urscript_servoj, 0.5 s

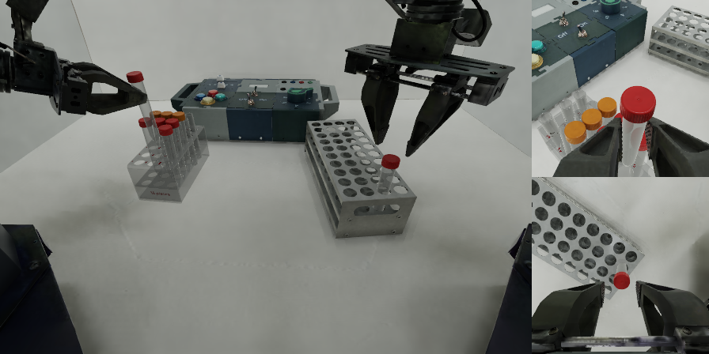R joints 41 -12 49 -2 54 94, 175 -144 148, -1 -1 -100, -77 -64 1, 33. L joints 19 -7 70 86 -61 -29, 268 203 177, 55 -73 -41, -79 -61 1, 15. Camera -117 8 313, 80 2 -60, 1 -100 -2
servoj([0.7232, -0.2081, 0.8550, -0.0436, 0.9451, 1.6328]) # right
rq_move(129) # right
servoj([0.3393, -0.1160, 1.2167, 1.4926, -1.0581, -0.5122]) # left
rq_move(198) # left

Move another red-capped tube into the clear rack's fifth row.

servoj([0.7230, -0.1888, 0.8724, -0.0453, 0.9056, 1.6320]) # right
servoj([0.3370, 0.1440, 1.2255, 1.3548, -1.0806, -0.2206]) # left
rq_move(255) # left
